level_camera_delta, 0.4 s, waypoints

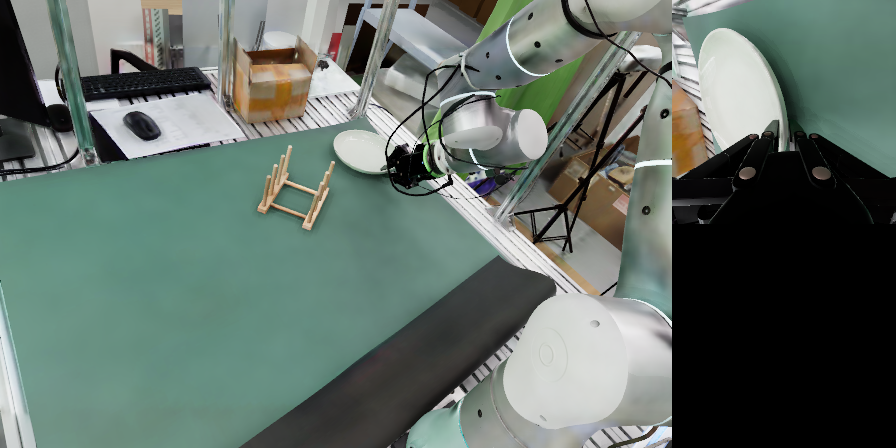R 309 691 936, -39 75 54, 44 66 -60, 7. Camera 718, 17 69 70, 97 -23 0

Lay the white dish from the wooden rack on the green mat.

R505482493500500500523
